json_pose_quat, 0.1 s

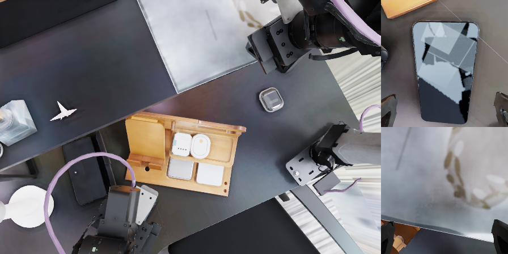R 270 -259 311, 47 0 -88, 0 -100 0, 90. L 154 182 68, 12 -1 -99, -88 -45 -10, 89. Camera 151 5 787, 14 -10 -99, -58 -81 0
{"right": {"position": [0.270, -0.259, 0.311], "rotation": [0.002, -0.970, 0.003, -0.244], "gripper": 0.090}, "left": {"position": [0.154, 0.182, 0.068], "rotation": [0.029, -0.851, 0.522, -0.053], "gripper": 0.089}}

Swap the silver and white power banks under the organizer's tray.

{"left": {"position": [0.172, 0.117, 0.075], "rotation": [-0.017, -0.852, 0.466, -0.239]}}
